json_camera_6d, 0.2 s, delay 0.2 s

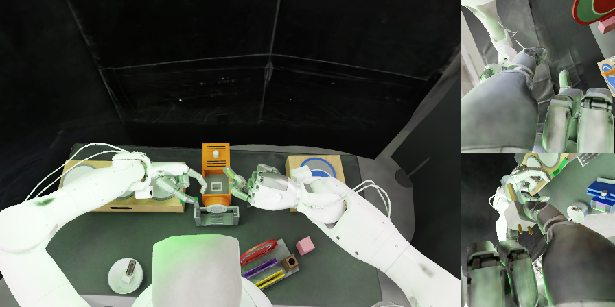R 23 76 864, -61 -28 74, 70 26 67, 20, tips -45 -81 196, -44 -109 196, -26 -78 97, -6 -80 91, 13 -87 80. L -100 127 989, 66 75 0, 57 -50 65, 34, tips -47 75 196, -46 117 196, -25 78 97, -4 81 92, 15 85 82. Camera 1220, 2 -48 -88
{"right": {"position": [0.023, 0.076, 0.864], "rotation": [0.376, -0.926, -0.036, 0.695, 0.256, 0.671], "gripper": 0.020, "thumb": [-0.045, -0.081, 0.196], "index": [-0.044, -0.109, 0.196], "middle": [-0.026, -0.078, 0.097], "ring": [-0.006, -0.080, 0.091], "little": [0.013, -0.087, 0.080]}, "left": {"position": [-0.100, 0.127, 0.989], "rotation": [-0.490, 0.433, 0.757, 0.571, -0.496, 0.654], "gripper": 0.034, "thumb": [-0.047, 0.075, 0.196], "index": [-0.046, 0.117, 0.196], "middle": [-0.025, 0.078, 0.097], "ring": [-0.004, 0.081, 0.092], "little": [0.015, 0.085, 0.082]}}

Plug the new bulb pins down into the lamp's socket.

{"right": {"position": [0.023, 0.077, 0.864], "rotation": [0.376, -0.926, -0.037, 0.695, 0.256, 0.672], "gripper": 0.000, "thumb": [-0.046, -0.080, 0.196], "index": [-0.044, -0.109, 0.196], "middle": [-0.026, -0.078, 0.097], "ring": [-0.006, -0.080, 0.091], "little": [0.013, -0.087, 0.080]}, "left": {"position": [-0.022, 0.057, 0.944], "rotation": [-0.181, 0.766, 0.616, 0.709, -0.333, 0.622], "gripper": 0.036, "thumb": [-0.047, 0.076, 0.195], "index": [-0.046, 0.117, 0.196], "middle": [-0.025, 0.078, 0.097], "ring": [-0.004, 0.081, 0.092], "little": [0.015, 0.085, 0.082]}}
